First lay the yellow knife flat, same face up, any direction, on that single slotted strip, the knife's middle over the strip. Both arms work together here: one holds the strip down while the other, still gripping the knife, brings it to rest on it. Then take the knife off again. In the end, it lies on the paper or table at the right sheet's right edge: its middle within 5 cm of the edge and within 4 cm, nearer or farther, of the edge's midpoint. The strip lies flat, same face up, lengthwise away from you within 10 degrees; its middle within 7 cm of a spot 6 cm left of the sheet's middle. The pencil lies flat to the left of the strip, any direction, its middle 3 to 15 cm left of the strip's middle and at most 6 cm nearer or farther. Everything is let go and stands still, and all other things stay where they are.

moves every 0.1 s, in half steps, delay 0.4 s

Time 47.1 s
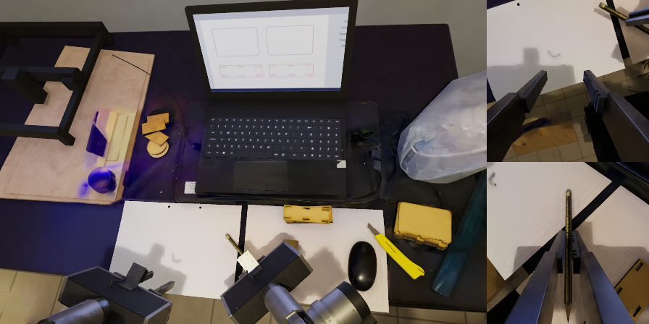C564 R471694286461579548578500563007e551630199 L431676273515593534592500460043e417654200

R500508500
R500504500500500500513
R500500500500500500513
R500500500500500500507
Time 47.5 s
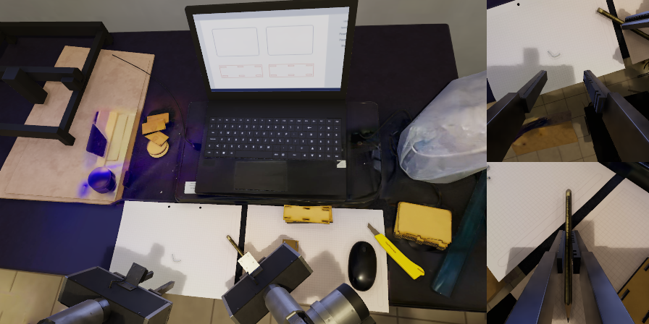C564 R471697286461579548578500563007e550631198 L431676273515593534592500460043e417654200

hold
hold
hold
R500490500
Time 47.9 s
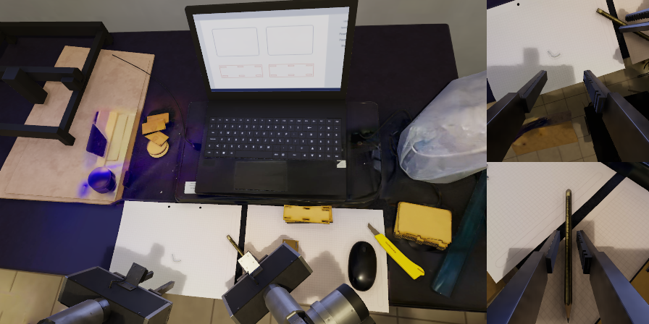C564 R471697286461579548578500563019e550631198 L431676273515593534592500460043e417654200

R500478500
R500474500
R500476500
R500476500
R500476500
R500486500e493500495
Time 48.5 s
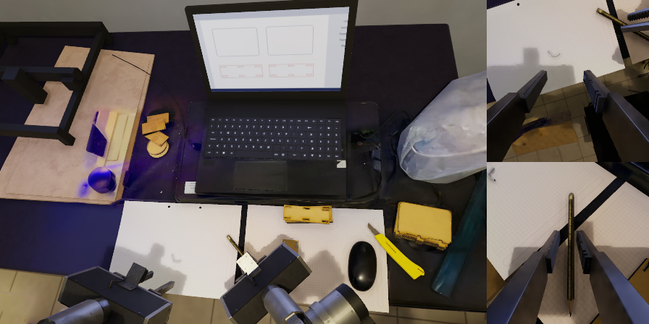C564 R470695286461579548577500563019e550631198 L431676273515593534592500460043e417654200

Re493500493
hold
hold
hold
